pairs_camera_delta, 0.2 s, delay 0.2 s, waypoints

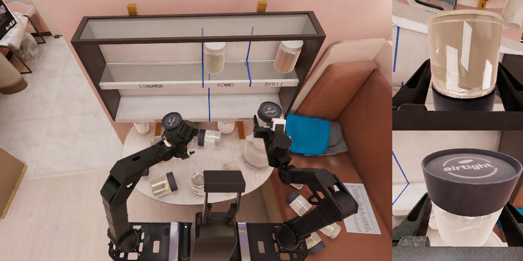R 282 -47 925, 0 -81 58, 100 4 5, 85. L -87 -12 962, -14 -39 91, -93 36 1, 85. Camera 1320, -3 -56 -82

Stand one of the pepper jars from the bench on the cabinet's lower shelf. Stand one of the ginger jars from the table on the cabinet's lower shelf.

R: position x=-49 y=-13 z=+35 rotation rx=+0.6 ry=+1.2 rz=-4.5 grip=-41 | L: position x=-1 y=-44 z=+6 rotation rx=+2.6 ry=-3.7 rz=+8.1 grip=-40
